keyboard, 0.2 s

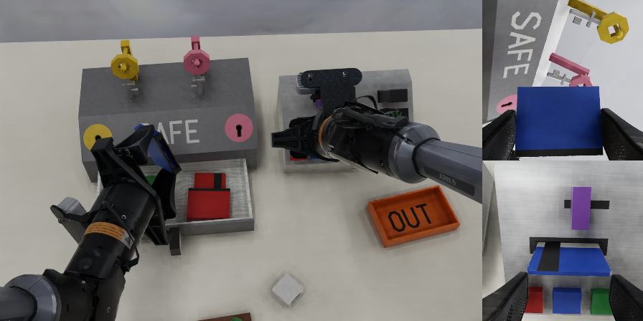R 120 659 473, -4 81 58, 100 0 6, 59. L -110 573 382, 23 21 95, -34 -90 28, 62. Camera 729, 0 84 55, 100 0 0

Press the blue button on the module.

R> a12 f4 s8 k1 q1 L> x41
